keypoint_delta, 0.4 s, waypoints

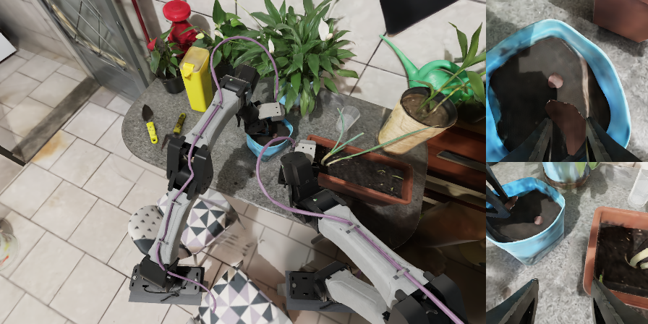R 167 651 339, 13 58 81, 99 -1 -15, 42. L 84 694 489, 54 84 3, 8 -1 -100, 26. Camera 832, 1 89 46, 100 -1 0

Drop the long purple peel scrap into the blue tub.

R500500500504500499496501500 L499498501498500507499500495
